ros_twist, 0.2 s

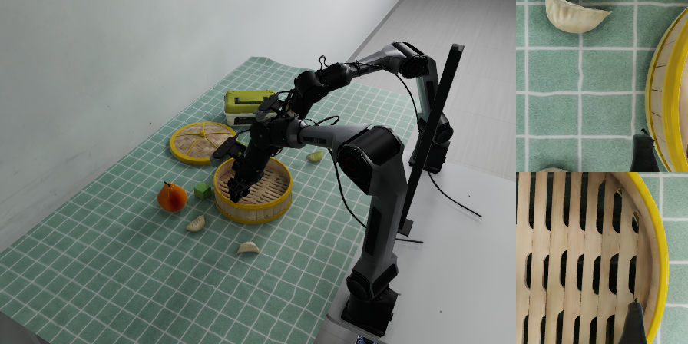R 370 -8 116, 35 0 -94, 0 -100 0, 46. L 368 204 112, 34 1 -94, 1 -100 0, 45. Camera -41 859 840, 36 -67 -65, -88 -48 1

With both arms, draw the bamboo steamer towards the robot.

right_twist: {linear: {x: 0.017, y: 0.002, z: -0.040}, angular: {x: 0.01, y: 0.00, z: 0.00}}
right_gripper: {position: 0.044}
left_twist: {linear: {x: 0.015, y: 0.000, z: -0.041}, angular: {x: 0.00, y: 0.00, z: 0.00}}
left_gripper: {position: 0.044}
